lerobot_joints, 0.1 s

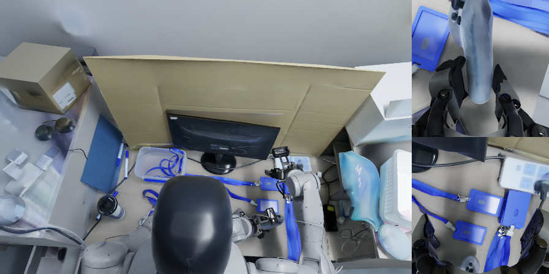R joints -74 -46 94 -112 -43 -1 79, 464 -350 212, 57 15 -81, 26 -96 1, 121. L joints 51 -105 -4 -70 59 13 -41, 228 -312 66, 21 -67 -71, -94 -34 4, 33. Camera 2 -38 1338, 47 3 -88, 7 -100 1
{"right_j1.pos": -74.2, "right_j2.pos": -46.2, "right_j3.pos": 93.7, "right_j4.pos": -111.5, "right_j5.pos": -42.9, "right_j6.pos": -1.4, "right_j7.pos": 78.9, "right_grip.pos": 100, "left_j1.pos": 51.0, "left_j2.pos": -104.8, "left_j3.pos": -4.4, "left_j4.pos": -70.3, "left_j5.pos": 58.9, "left_j6.pos": 12.6, "left_j7.pos": -40.6, "left_grip.pos": 27}

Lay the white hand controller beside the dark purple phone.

{"right_j1.pos": -74.2, "right_j2.pos": -46.2, "right_j3.pos": 93.7, "right_j4.pos": -111.5, "right_j5.pos": -42.9, "right_j6.pos": -1.4, "right_j7.pos": 78.9, "right_grip.pos": 100, "left_j1.pos": 51.0, "left_j2.pos": -98.9, "left_j3.pos": -4.7, "left_j4.pos": -78.4, "left_j5.pos": 59.0, "left_j6.pos": 14.3, "left_j7.pos": -42.8, "left_grip.pos": 0}
